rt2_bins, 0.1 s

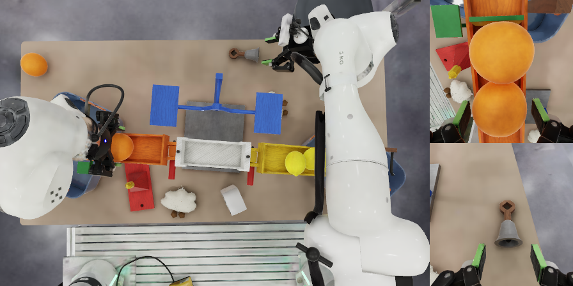R 769 -185 68, 10 69 -72, 99 -15 -1, 60. L 478 221 210, -7 -12 -99, 99 -8 -6, 80. Camera 460 -8 931, 3 -2 -100, -1 -100 2

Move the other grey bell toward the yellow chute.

0 128 128 128 128 128 128 71 128 128 128 128 128 128 10
